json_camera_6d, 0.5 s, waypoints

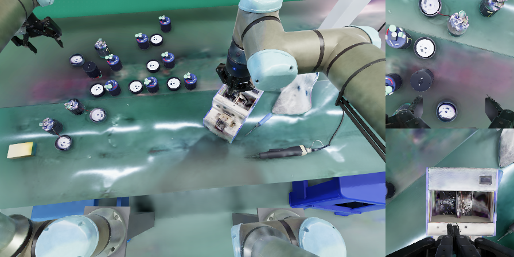R 127 -125 646, 1 37 93, 83 52 -21, 3. L -528 -295 726, 0 37 93, -94 31 -12, 87. Camera 764, -1 -37 -93
{"right": {"position": [0.127, -0.125, 0.646], "rotation": [0.562, -0.769, 0.305, 0.827, 0.519, -0.214], "gripper": 0.003}, "left": {"position": [-0.528, -0.295, 0.726], "rotation": [0.332, 0.877, -0.347, -0.943, 0.309, -0.121], "gripper": 0.087}}

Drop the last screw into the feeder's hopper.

{"right": {"position": [0.141, -0.139, 0.672], "rotation": [0.563, -0.769, 0.303, 0.826, 0.522, -0.212], "gripper": 0.000}, "left": {"position": [-0.528, -0.295, 0.727], "rotation": [0.332, 0.877, -0.347, -0.943, 0.309, -0.121], "gripper": 0.088}}
